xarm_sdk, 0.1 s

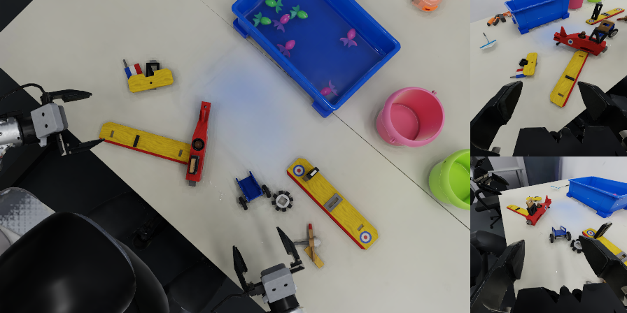R 180 -138 102, 43 86 -30, 89 -45 -1, 83. L 150 253 88, 77 -43 -48, -54 -83 -13, 83. Camera 192 -68 905, 10 8 -99, 65 -76 0
right.set_servo_cartesian([179.8, -137.7, 102.2, -177.6, -72.8, 61.0])
right.set_gripper_position(850)
left.set_servo_cartesian([149.9, 253.2, 88.2, -165.3, -60.1, -46.0])
left.set_gripper_position(845)

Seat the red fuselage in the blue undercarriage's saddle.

right.set_servo_cartesian([184.3, -134.2, 98.9, -177.9, -69.7, 61.7])
right.set_gripper_position(711)
left.set_servo_cartesian([152.9, 248.7, 87.7, -163.3, -58.7, -50.7])
left.set_gripper_position(795)
